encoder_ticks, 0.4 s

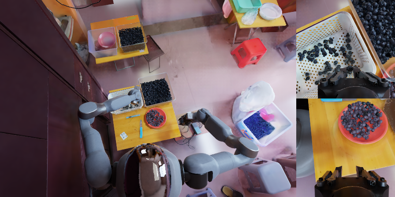R joints -33 26 -35 86 9 -3 -46, 340 -283 108, 2 42 -91, 100 -3 1, 33. L joints -11 -67 77 -73 -132 35 -52, 533 98 142, 17 6 -98, -23 -97 -10, 18. Camera 73 -7 1459, 35 -1 -94, -4 -100 -1
1673,2340,1649,3032,2156,2011,1521,33,1919,1286,2921,1217,543,2442,1455,18

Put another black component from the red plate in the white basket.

1673,2340,1649,3032,2156,2011,1521,34,1922,1246,3018,1361,656,2479,1688,0
